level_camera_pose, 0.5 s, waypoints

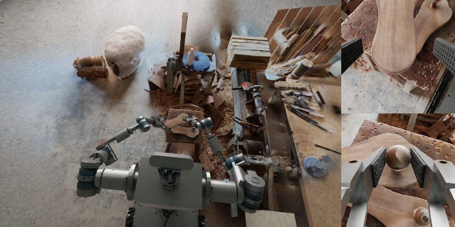R 171 1425 769, -14 77 62, 97 -1 24, 34. L 13 1422 703, 57 76 30, 46 0 -89, 92. Camera 1559, 2 87 49, 100 -2 0
R543856442486577562597499524034 L503855426557576530546500411092

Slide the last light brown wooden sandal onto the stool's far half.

R549860445495577564599498510000 L500852424557577529546500411093
